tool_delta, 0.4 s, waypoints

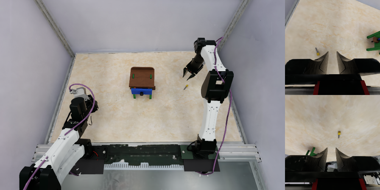R 264 768 554, -11 99 4, 71 11 -69, 28. L -319 775 381, -8 48 88, 96 -19 19, 28. Camera 862, -2 88 48, 100 3 0

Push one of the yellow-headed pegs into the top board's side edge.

R516527549487504491501 L493464501530498496501
